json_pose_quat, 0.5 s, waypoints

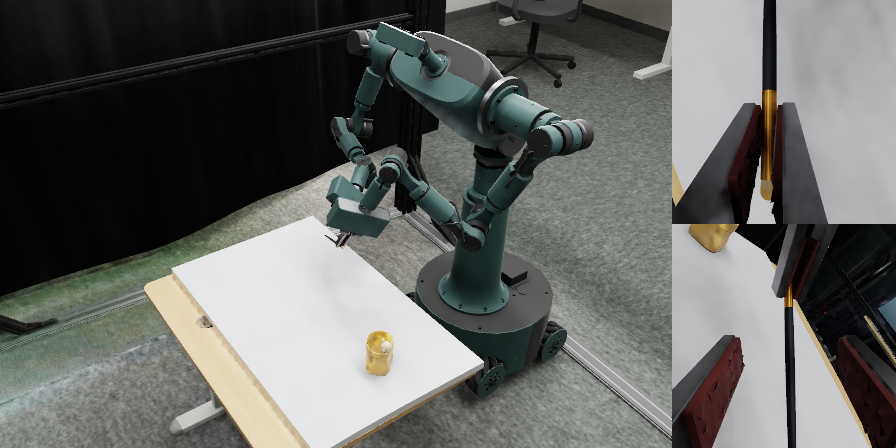R 354 -24 153, 74 63 -23, 57 -41 71, 41. L 399 38 157, 26 -38 -89, -85 34 -40, 5. Camera 1266 1301 1268, -46 -68 -56, -83 56 0
{"right": {"position": [0.354, -0.024, 0.153], "rotation": [0.034, 0.567, 0.543, 0.619], "gripper": 0.041}, "left": {"position": [0.399, 0.038, 0.157], "rotation": [0.009, -0.525, 0.818, -0.236], "gripper": 0.005}}

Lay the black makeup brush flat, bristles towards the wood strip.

{"right": {"position": [0.383, -0.026, 0.131], "rotation": [0.037, 0.567, 0.545, 0.616], "gripper": 0.040}, "left": {"gripper": 0.000}}
